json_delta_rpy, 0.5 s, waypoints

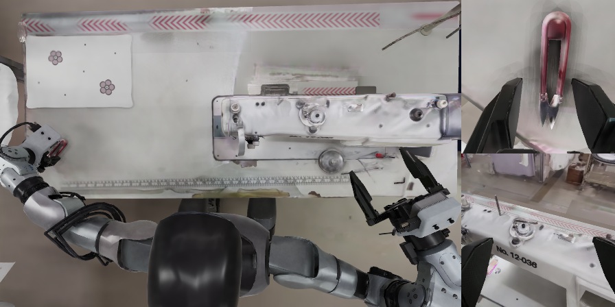R 174 -264 322, 85 44 -29, 45 -89 -3, 82. L 158 487 13, 6 8 -100, -64 -76 -10, 41. Camera 198 -35 768, -3 2 -100, 3 -100 -3

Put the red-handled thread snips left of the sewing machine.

{"left": {"position": {"x": 2.0, "y": -0.8, "z": 1.1}, "rotation": {"roll": -0.4, "pitch": 0.3, "yaw": -0.7}, "grip": 0.00}}
